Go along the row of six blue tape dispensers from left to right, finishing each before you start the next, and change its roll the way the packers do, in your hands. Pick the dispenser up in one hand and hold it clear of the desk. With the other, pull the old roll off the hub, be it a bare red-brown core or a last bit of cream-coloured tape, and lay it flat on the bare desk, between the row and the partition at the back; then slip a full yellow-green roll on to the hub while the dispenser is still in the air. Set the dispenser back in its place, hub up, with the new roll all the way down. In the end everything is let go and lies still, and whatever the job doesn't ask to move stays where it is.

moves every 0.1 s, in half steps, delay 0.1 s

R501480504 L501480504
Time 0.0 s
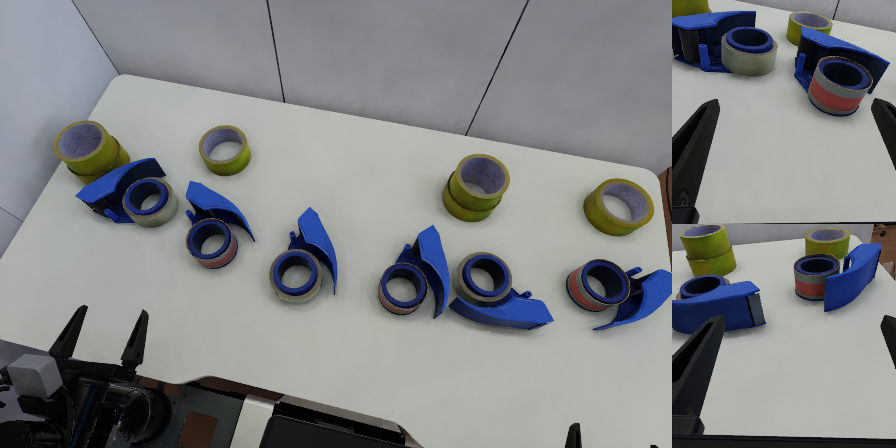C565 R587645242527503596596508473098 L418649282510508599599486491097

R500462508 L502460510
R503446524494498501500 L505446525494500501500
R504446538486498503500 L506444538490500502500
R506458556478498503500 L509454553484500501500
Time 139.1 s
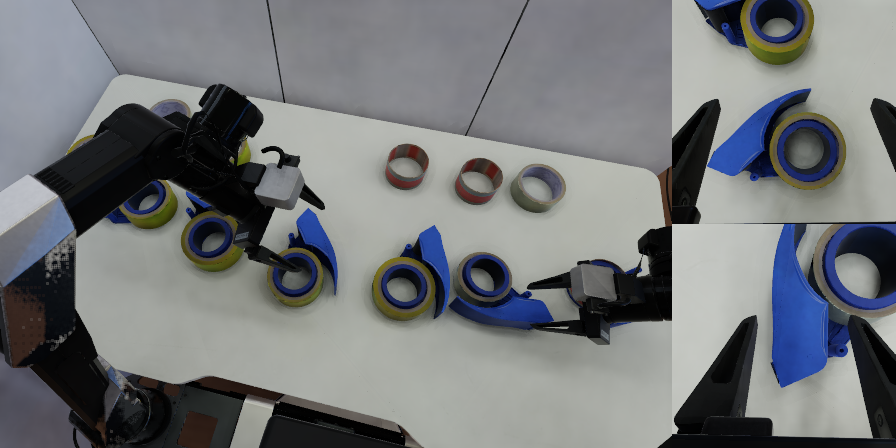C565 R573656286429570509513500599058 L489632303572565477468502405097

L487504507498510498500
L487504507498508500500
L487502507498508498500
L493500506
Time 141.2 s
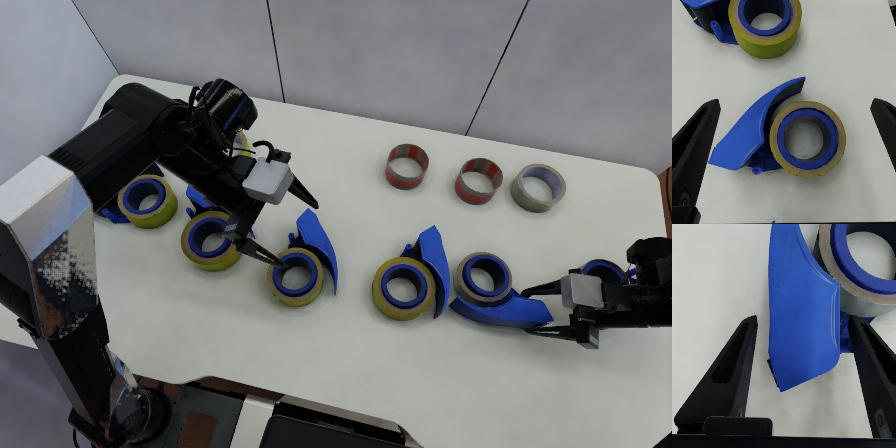C565 R574664285429570510513500599058 L486633304571564470461501408097

R504504499
hold
hold
R502502498500502500460
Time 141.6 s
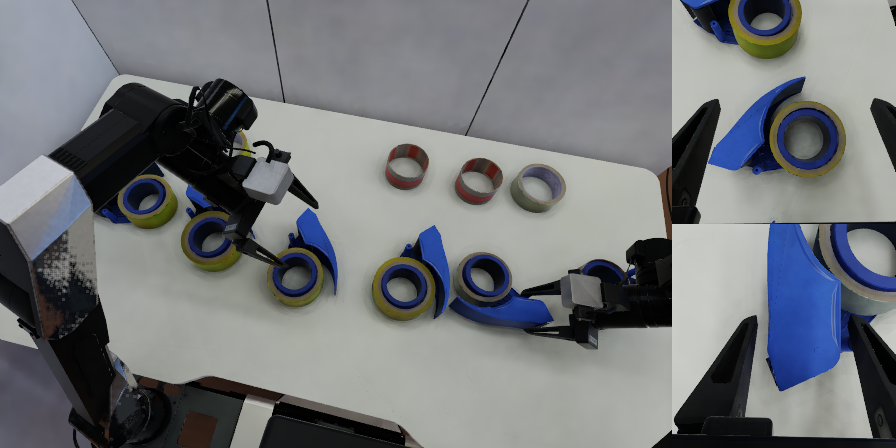C565 R575664285429570510514500599058 L486633304571564470461501408097

R500502498500502498460
R500500500500500500460
R500500500500500500462
R500500500500500500462
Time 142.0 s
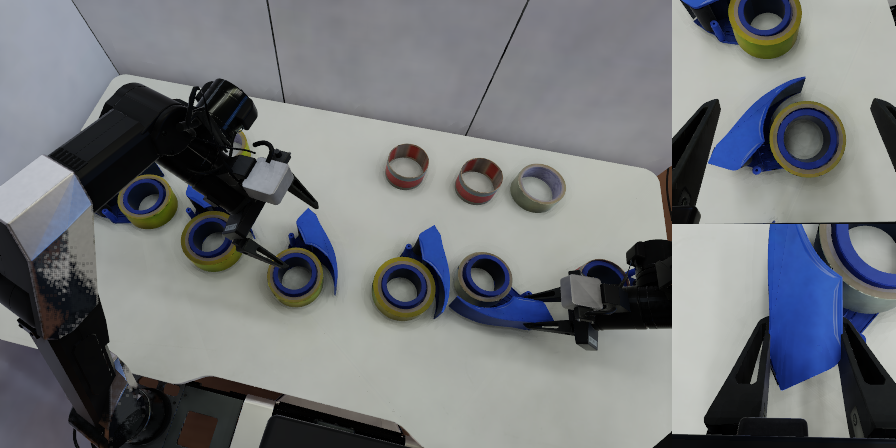C565 R575665285429570510514500599038 L486633304571564470461501408097

R500498500500500500462
R500480502
R498462502502500502490
R502444500509500504490
R505430497512500508490
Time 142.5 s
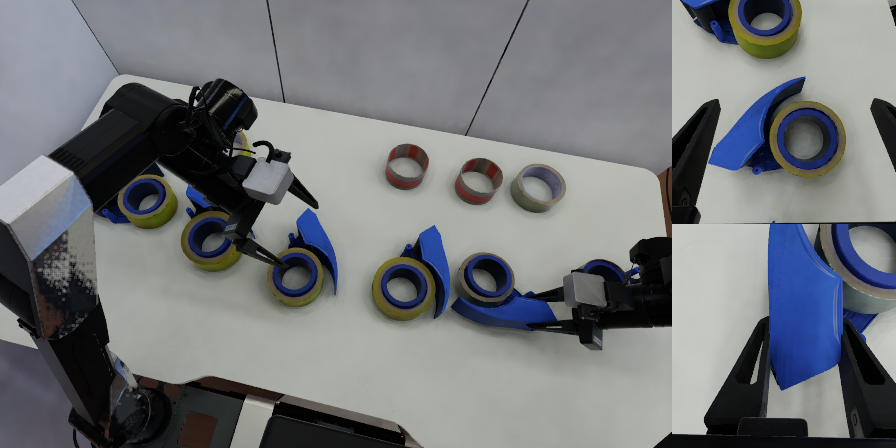C565 R575660284429570509513501599038 L486633304571564470461501408097

R495424495512498510490
R483424495512496510490
R457440501507492505490
R440456506506490501490
